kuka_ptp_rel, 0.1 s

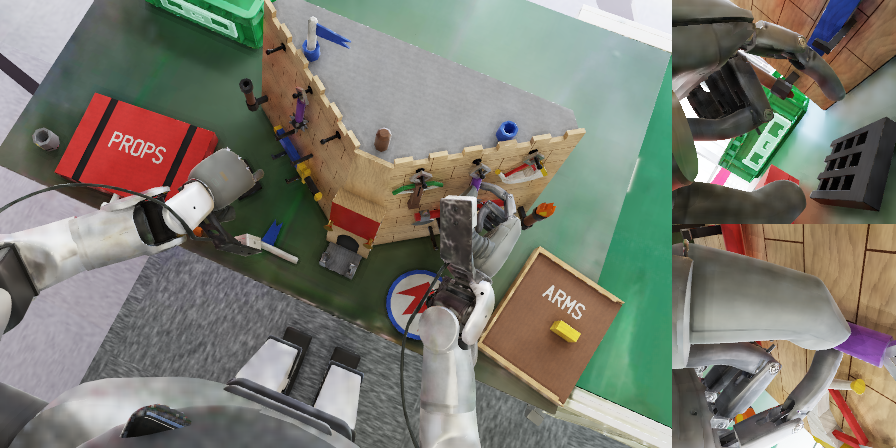R joints -9 6 20 -88 36 -23 19, 484 -147 233, 64 74 -20, 74 -66 -8, 11, tips 97 104 120, 78 139 116, 44 105 59, 26 112 67, 5 111 69. L joints -23 35 -54 -94 -75 -30 16, 399 254 41, 29 41 -86, -81 59 1, 62, tips 47 -86 137, 37 -184 129, 12 -108 69, -7 -113 76, -29 -111 74. Camera 183 -33 974, 22 9 -97, 36 -93 0

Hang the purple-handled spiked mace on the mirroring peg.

R: PTP_REL {A1 0.11, A2 -0.06, A3 0.04, A4 -0.12, A5 0.14, A6 0.07, A7 0.18}
R: GRIP(0.0)
L: GRIP(65.8)
